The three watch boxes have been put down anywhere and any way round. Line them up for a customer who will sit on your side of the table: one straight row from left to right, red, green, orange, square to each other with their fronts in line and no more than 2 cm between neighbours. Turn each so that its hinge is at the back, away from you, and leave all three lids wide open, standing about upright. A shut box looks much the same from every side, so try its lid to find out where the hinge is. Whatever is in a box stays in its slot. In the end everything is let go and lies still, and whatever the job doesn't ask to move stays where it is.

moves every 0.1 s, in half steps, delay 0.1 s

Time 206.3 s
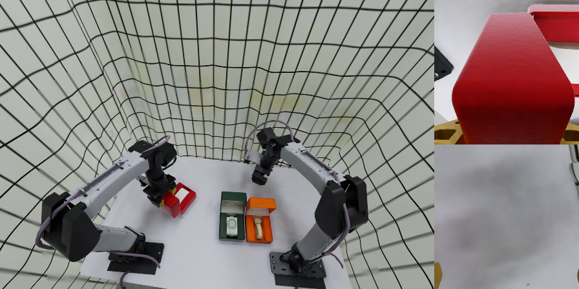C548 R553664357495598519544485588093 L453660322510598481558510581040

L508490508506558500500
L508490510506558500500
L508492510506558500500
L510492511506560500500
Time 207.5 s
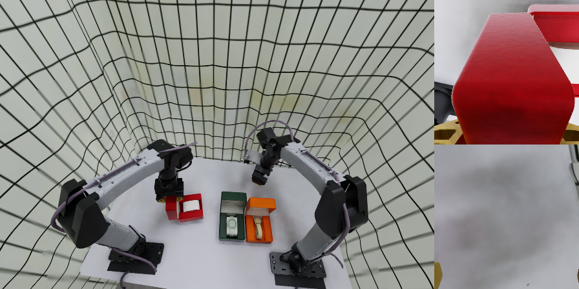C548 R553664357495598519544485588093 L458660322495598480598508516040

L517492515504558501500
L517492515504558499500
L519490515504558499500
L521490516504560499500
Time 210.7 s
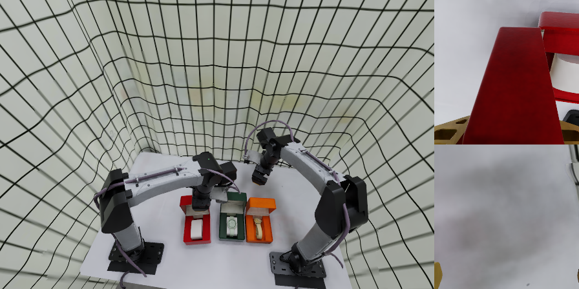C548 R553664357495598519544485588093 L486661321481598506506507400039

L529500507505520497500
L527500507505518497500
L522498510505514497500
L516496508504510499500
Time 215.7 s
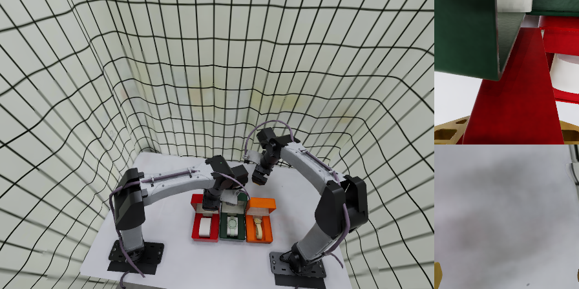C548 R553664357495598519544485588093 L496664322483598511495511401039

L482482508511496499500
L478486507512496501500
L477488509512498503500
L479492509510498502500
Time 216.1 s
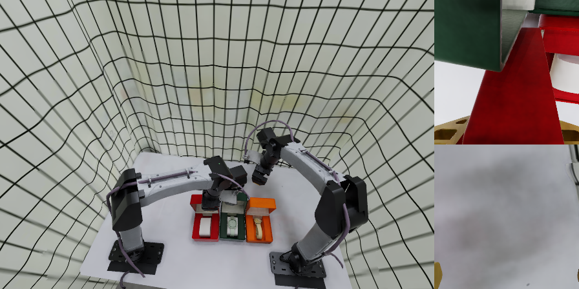C548 R553664357495598519544485588093 L495664322484598513498513401039

L481496512509500504500
L482500512507500506500
L483504510507500506500
L485504511507502506500
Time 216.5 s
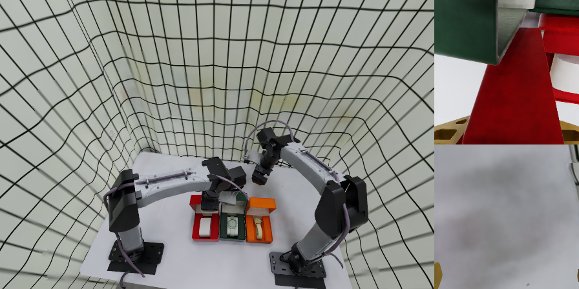C548 R553664357495598519544485588093 L495664322485598514499514401039

L485504511507502506500
L485504511506502508500
L485504511506502508500
L485504511506500508500
L485504511504502507500
L485504511504502507500
L485504511504502507500
L485504511504502507500
L485504511504502507500
L485504511504502507500
L485504511504502507500
L485504511504502507500
L485498511504502507500
L485490511504502507500
L485484511504502507500
L487476511504502507500
L488470514507502506500
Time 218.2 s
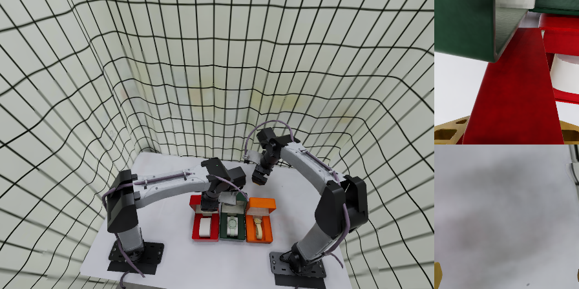C548 R553664357495598519544485588093 L494663322485598515499515401039

L494464515505502503500
L504466517507502498500
L504470516507502498500
L502476515506502500500
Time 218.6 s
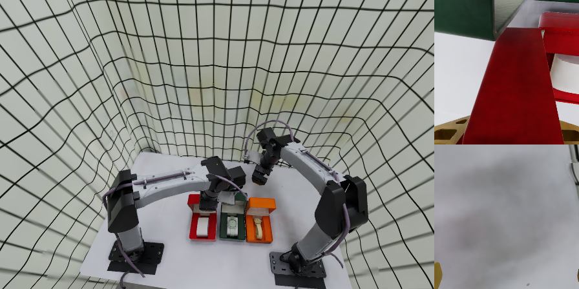C548 R553664357495598519544485588093 L493662322483597515498515401039

L502476515506502500500
L503478513
L501478513
L501482511
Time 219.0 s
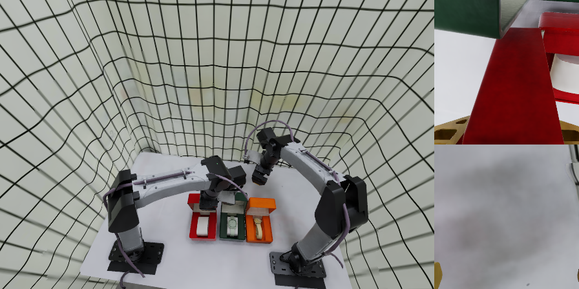C548 R553664357495598519544485588093 L493661322483597515498515401039

L500488508
L499494506
L499498504
hold
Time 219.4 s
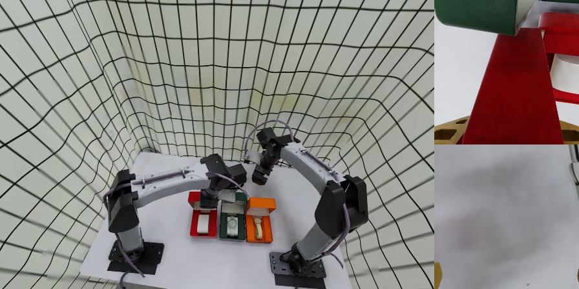C548 R553664357495598519544485588093 L494659323483597518498518402039

hold
hold
hold
L500506500
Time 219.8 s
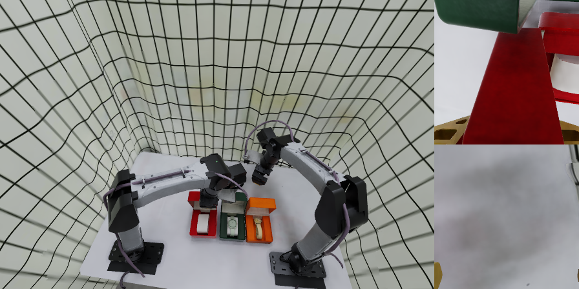C548 R553664357495598519544485588093 L493659323483597518497518402039

L500514500
L498518500
L496524499
L492524498
L489526495
L491526496
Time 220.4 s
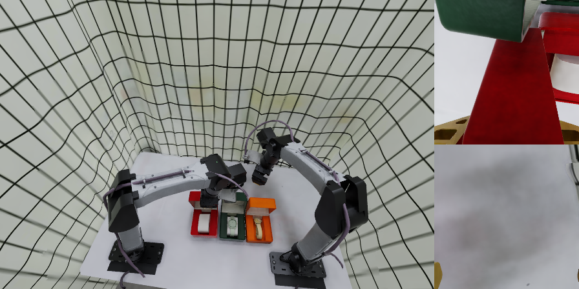C548 R553665357495598519544485588093 L494660324484597518498518402039

L491526494
L491526494
L491522494
L491518496
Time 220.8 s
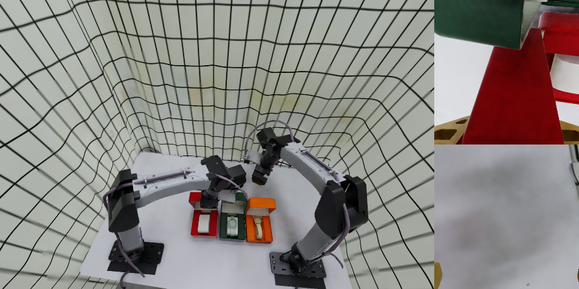C548 R553665357495598519544485588093 L494662324484597518498518402039

L491516494
L491516494
L491516494
L491516494
L493512496
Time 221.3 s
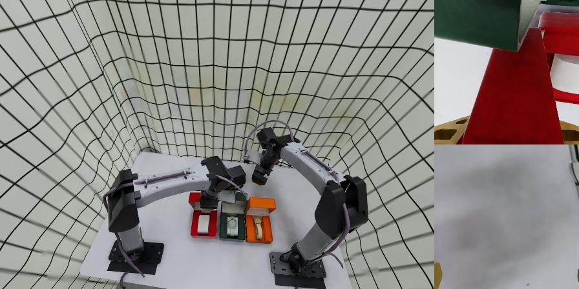C548 R553665357495598519544485588093 L494663324483597518497518402039

L497506497
hold
hold
hold
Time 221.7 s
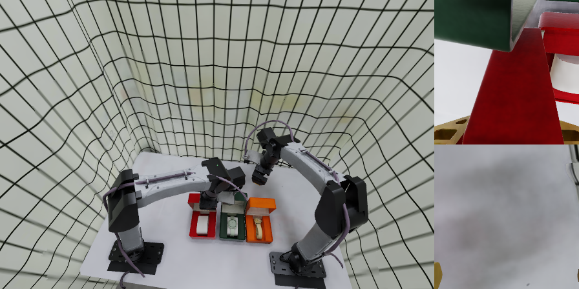C548 R553665357495598519544485588093 L493664324482597517497517402039

L499500498499500498528
L499500498499500498528
L499498498500500498515
L502496500
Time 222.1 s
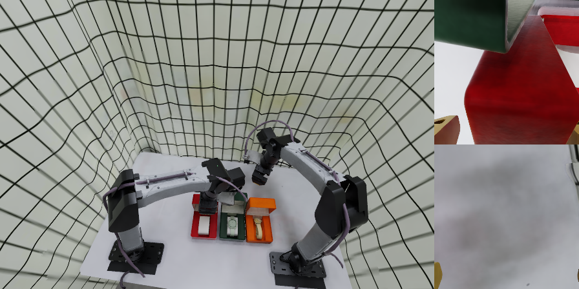C548 R553665357495598519544485588093 L493665323482597517497517401066

L502494500
L500494500
L502472499
L503452497
L507432498500494492500
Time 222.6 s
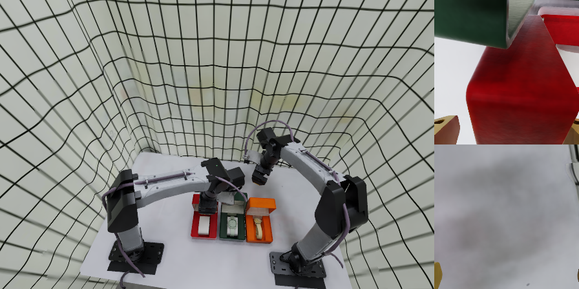C548 R553665357495598519544485588093 L492663323481597517497517401066

L512422501502490484500
L488438499500478475500
L466454497499466471500
L440474491497458470511
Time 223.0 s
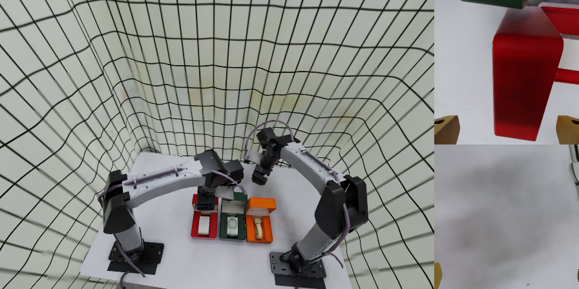C548 R553665357495598519544485588093 L490653323487598517503518402066

L430494484495454472511
L425504479493454471516
L429504480492456473511
L453502482493468480506
